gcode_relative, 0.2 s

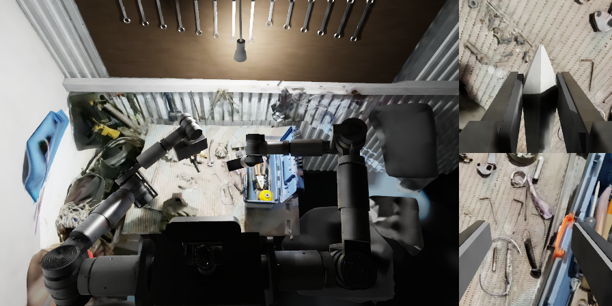R 512 -112 214, 47 14 -87, 27 -96 0, 46. L 566 102 166, -1 -1 -100, 47 -88 0, 17. Camera -138 -50 1319, 54 -2 -84, -3 -100 1

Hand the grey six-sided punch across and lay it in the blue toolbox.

T1 G91 G1 X5.2 Y81.4 Z-12.2 A0.8 B-4.4 C5.6 S45.1
T2 G91 G1 X0.0 Y0.0 Z0.0 A0.0 B0.0 C0.0 S0.0
